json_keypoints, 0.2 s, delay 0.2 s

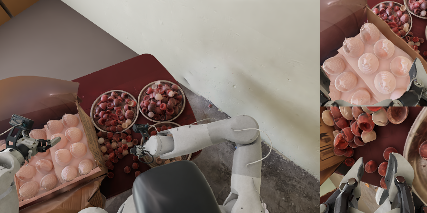R 319 127 74, 15 54 -83, 7 -84 -54, 34. L 360 439 342, 75 -30 -58, -39 -92 -2, 126. Camera 43 17 1169, 42 -3 -91, -9 -100 -1
{"right": {"points": [300.2, 62.0, 173.4, 316.8, 149.6, 88.7, 320.6, 104.0, 59.6]}, "left": {"points": [269.2, 475.1, 411.7, 331.3, 371.2, 340.4, 387.7, 506.1, 342.9]}}

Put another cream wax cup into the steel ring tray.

{"right": {"points": [302.6, 74.6, 165.3, 316.7, 164.3, 82.4, 325.0, 119.9, 53.2]}}
